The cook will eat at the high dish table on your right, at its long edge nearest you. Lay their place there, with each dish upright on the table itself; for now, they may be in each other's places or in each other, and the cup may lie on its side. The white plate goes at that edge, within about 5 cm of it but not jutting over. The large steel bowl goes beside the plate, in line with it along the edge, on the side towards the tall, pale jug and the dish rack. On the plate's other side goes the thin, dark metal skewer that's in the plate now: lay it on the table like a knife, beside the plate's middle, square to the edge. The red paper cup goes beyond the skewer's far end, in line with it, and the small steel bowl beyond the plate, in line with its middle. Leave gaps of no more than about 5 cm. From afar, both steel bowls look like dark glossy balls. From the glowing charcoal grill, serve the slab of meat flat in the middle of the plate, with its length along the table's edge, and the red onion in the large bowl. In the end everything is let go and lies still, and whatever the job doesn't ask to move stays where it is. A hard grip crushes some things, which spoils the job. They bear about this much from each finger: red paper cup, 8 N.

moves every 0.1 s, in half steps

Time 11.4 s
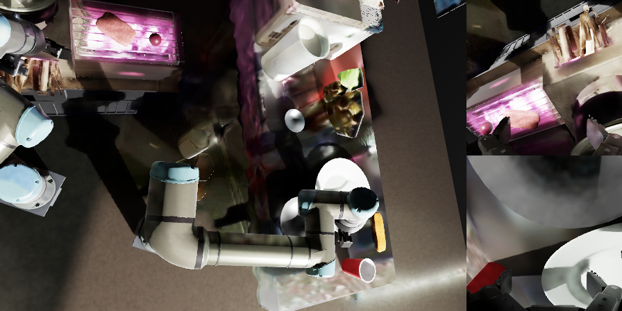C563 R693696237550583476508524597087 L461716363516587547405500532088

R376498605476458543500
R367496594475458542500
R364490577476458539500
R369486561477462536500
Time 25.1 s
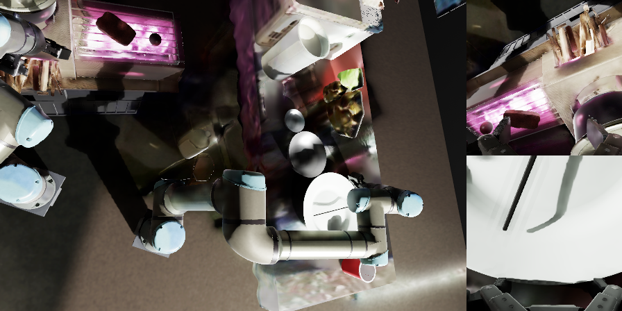C563 R732711272531592523440500580088 L461716363516587547405500532088

R484502479500506500500
R485502481
R486500480
R485502481500504500500
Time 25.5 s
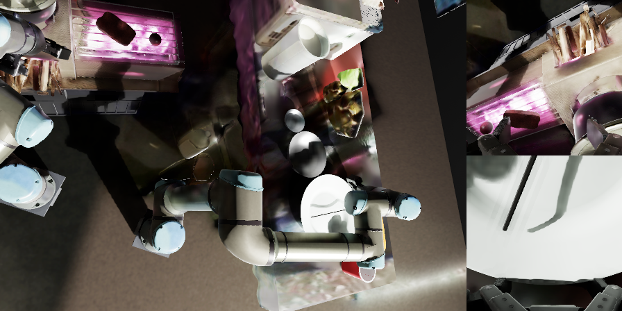C563 R729711268531592523442500582088 L461716363516587547405500532088

R486502483
R484502484500506500500
R484500479500506500500
R485500481
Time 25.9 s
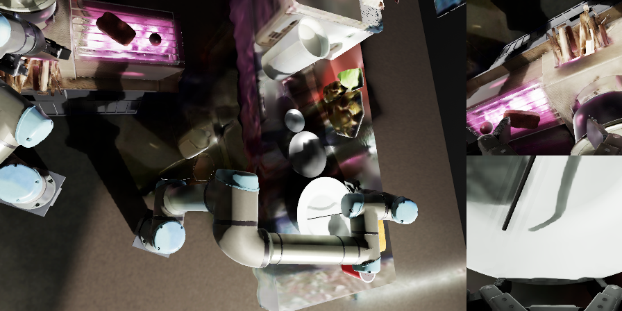C563 R727711266532592522445500583088 L461716363516587547405500532088

R485500481500504500500
R483502482500504500500
R483502482
R484502484500504500500
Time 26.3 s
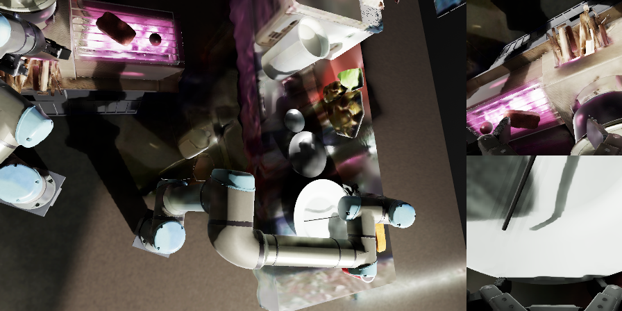C563 R724710262533592521447500585088 L461716363516587547405500532088

R484502484500504500500
R482502485500506500500
R485502486
R486502487500504500500
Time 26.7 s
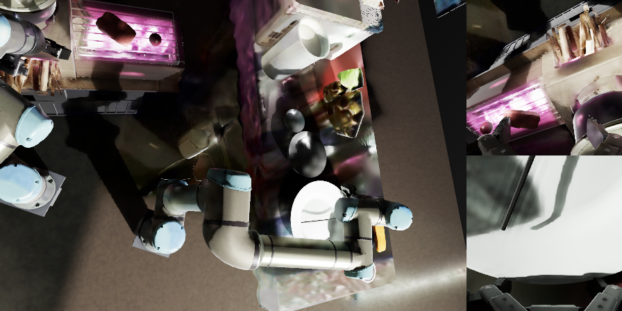C563 R721710260534592520450500586088 L461716363516587547405500532088

R485502486
R487502489500504500500
R488502491
R491502492
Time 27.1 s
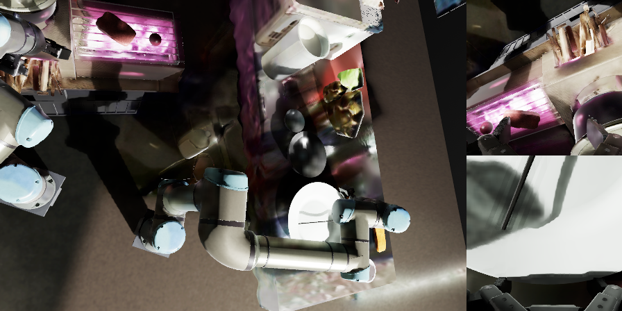C563 R718710258534592519451500587088 L461716363516587547405500532088

R491502492500502500500
R491502492
R492502493500504500500
R492502493
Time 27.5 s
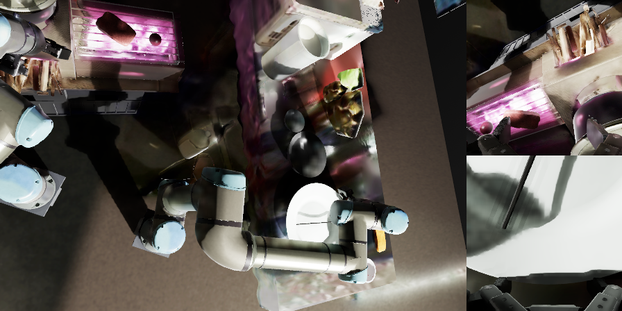C563 R717710256534592519453500588088 L461716363516587547405500532088

R494502494
R494502494
R495502496
R494502497
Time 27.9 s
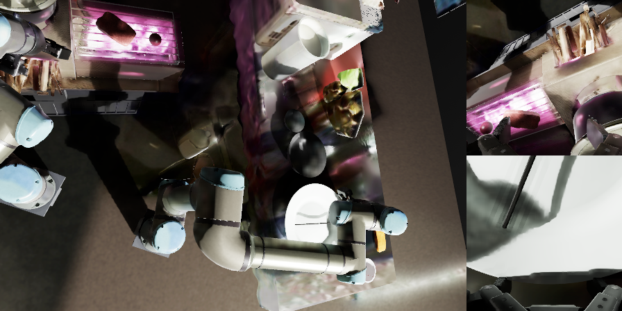C563 R716710256535592518453500588088 L461716363516587547405500532088

R495502498
R494502497501502502500
R495502498
R495502496
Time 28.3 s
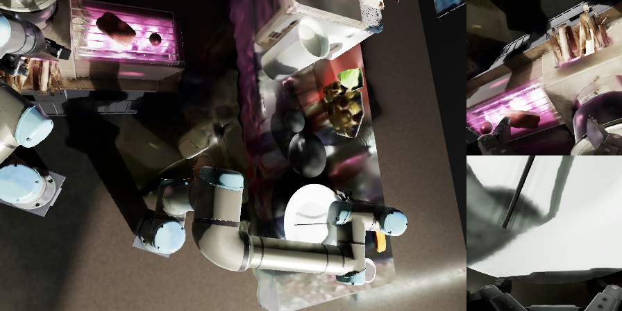C563 R715710255534592518454500589088 L461716363516587547405500532088

R496502498
R495502496
R495504498
R494502497500502500500
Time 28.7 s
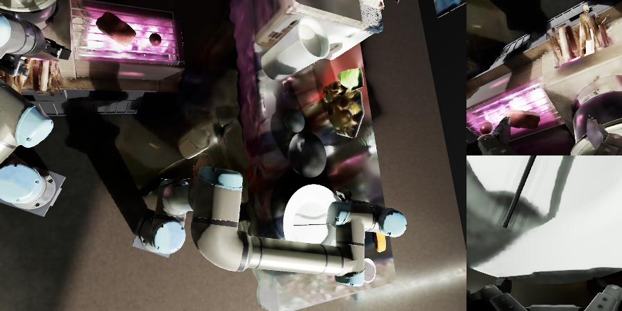C563 R714710254534592518454500589088 L461716363516587547405500532088

R495502498
R496502498
hold
hold
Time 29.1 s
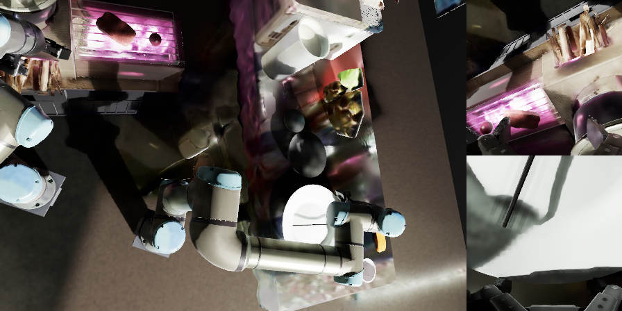C563 R713710254535592518455500589088 L461716363516587547405500532088

hold
hold
R506492503500500500460
R512484505500500500460
R513474506500500500460
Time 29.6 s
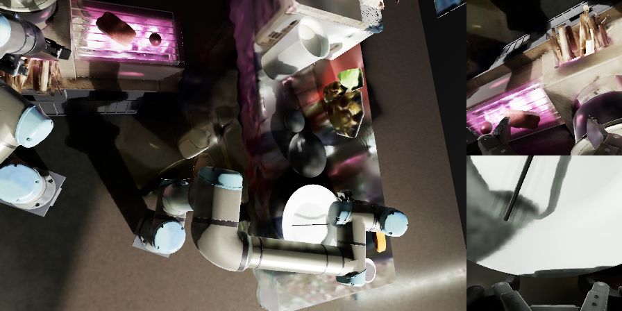C563 R714709254535592518455500589063 L461716363516587547405500532088

R510472506500500500460
R505470504500500500466
R503470501500500500475
R500470500500500500485
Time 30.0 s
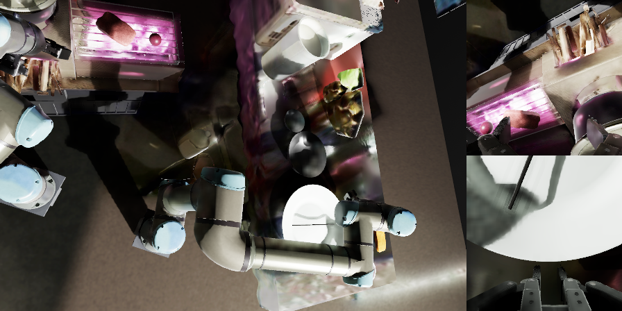C563 R715704255535592518455500589022 L461716363516587547405500532088

R500470500
R500482500
R500492500
hold
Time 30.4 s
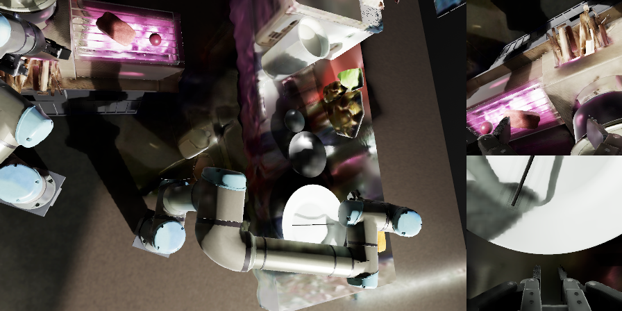C563 R715700255535592518455500589021 L461716363516587547405500532088

hold
R494498517497494499500
R475492565489480501500
R443484627479462500500
R410472678470446496500
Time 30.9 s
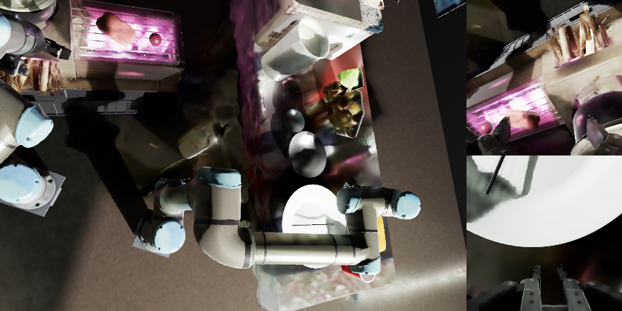C563 R709698269532593515442507581021 L461716363516587547405500532088

R382468698467434494500
R366460693464430493500
R363462668466436492500
R381466630472448491500
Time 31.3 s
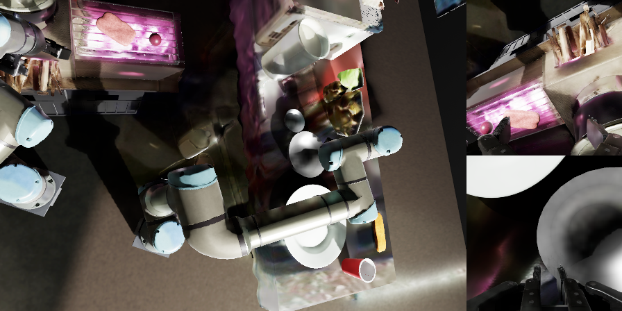C563 R686692302532595508416524548021 L461716363516587547405500532088

R417476581484466493500
R462488535494484497500
R491496508
hold
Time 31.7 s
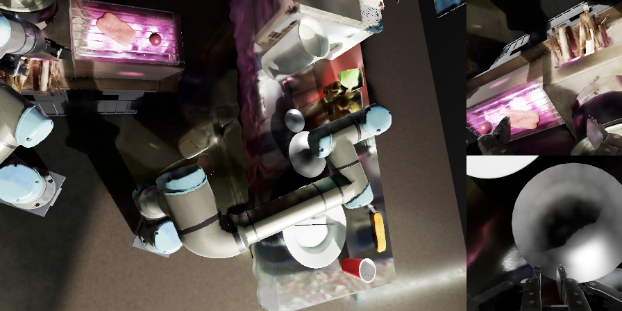C563 R678690309533594507412528538021 L461716363516587547405500532088

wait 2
R484506516497492499500
R440520552488474495500
R387538592478454490500
R350546608471442485500
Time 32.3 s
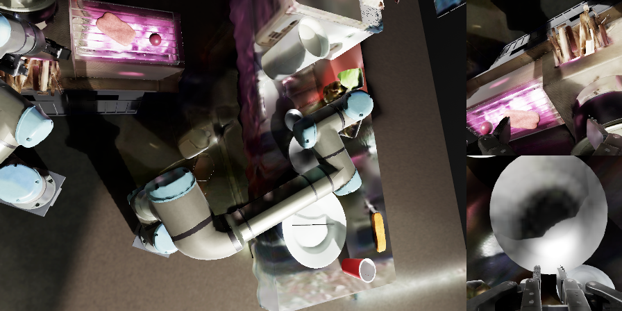C563 R665694320536593504408534518021 L461716363516587547405500532088

R352544596473444485500
R391532564480458489500
R445514529491480496500
R485504506497494499500
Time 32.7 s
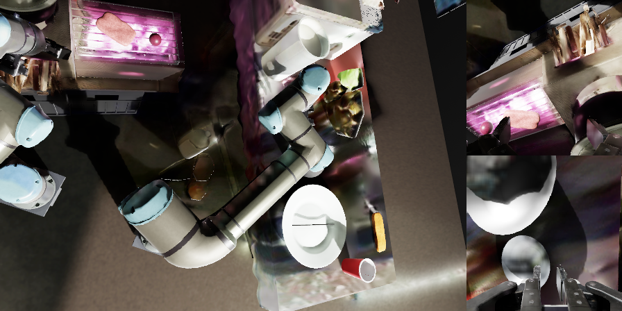C563 R648699330540591503409540492021 L461716363516587547405500532088

hold
hold
hold
hold
R508520502
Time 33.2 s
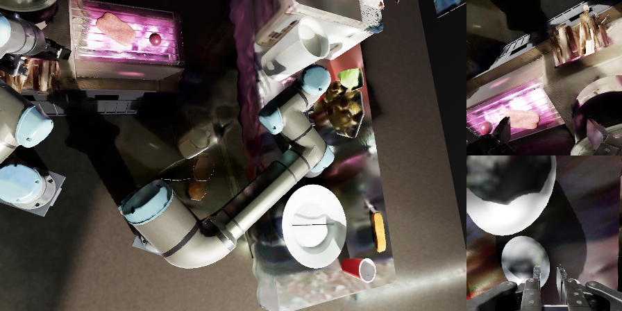C563 R648700330540592503409540492021 L461716363516587547405500532088

R525560504
R531578503
R522554502
R507518501
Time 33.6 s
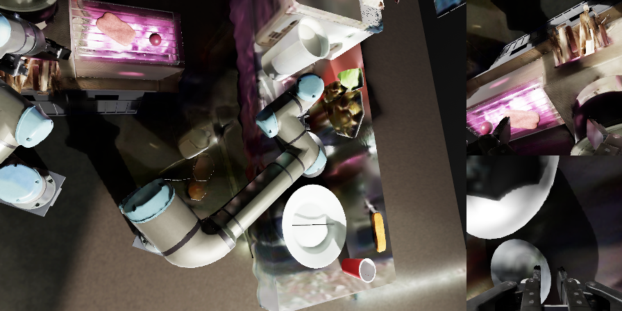C563 R652710331540592503409540492021 L461716363516587547405500532088

hold
hold
hold
R498500501500500500479
R498498501500500500479
